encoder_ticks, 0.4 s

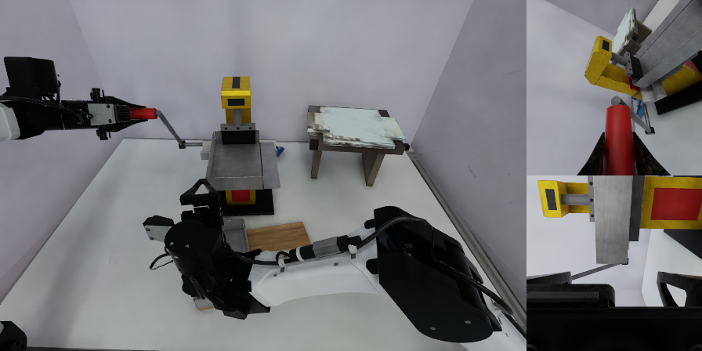R joints 76 138 98 34 68 -86, 291 124 184, 99 14 -5, -5 -3 -100, 95. L joints 4 95 74 -5 59 88, 447 284 299, 52 -82 -24, -46 -3 -89, 25. Camera -85 3 589, 75 0 -66, 1 -100 1
2911,3615,3162,2436,2821,1069,95,2098,3123,2892,1990,2724,3048,25

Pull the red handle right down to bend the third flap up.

2911,3615,3162,2436,2821,1069,95,2098,3313,3209,1822,2729,3054,0
